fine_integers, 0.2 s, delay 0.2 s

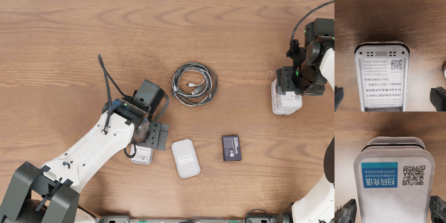R 367 -292 80, 7 0 -100, -3 -100 0, 69. L 238 117 62, 9 -5 -99, -19 -98 3, 79. Camera 26 38 890, 33 2 -95, 0 -100 -2
36671,-29154,7972,31376,-424,1097,6948,23790,11711,6232,30799,-2874,1541,7876

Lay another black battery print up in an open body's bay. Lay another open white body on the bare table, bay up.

36906,-29112,9421,31333,-441,1780,8442,23809,11700,6248,30796,-2874,1550,7999
